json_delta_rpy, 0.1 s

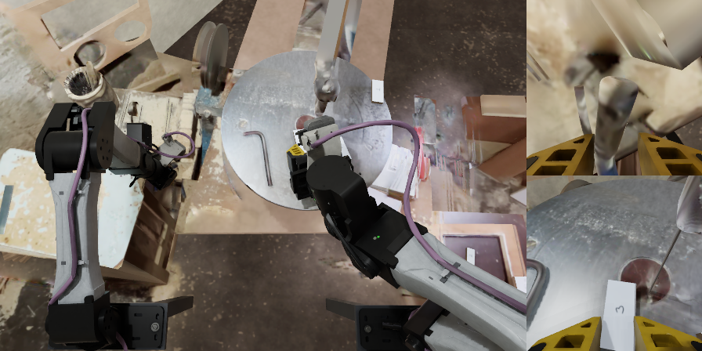R 305 -71 15, 80 27 -53, 32 -95 0, 21. L 380 280 -402, 19 -11 -98, -60 -80 -2, 28. Camera 81 7 627, 27 -1 -96, 1 -100 1

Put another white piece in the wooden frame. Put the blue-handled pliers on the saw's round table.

{"right": {"position": {"x": -3.3, "y": -9.7, "z": 5.4}, "grip": 0.00}, "left": {"position": {"x": -3.9, "y": 0.9, "z": 9.2}, "rotation": {"roll": 0.0, "pitch": 0.5, "yaw": 0.0}, "grip": 0.00}}
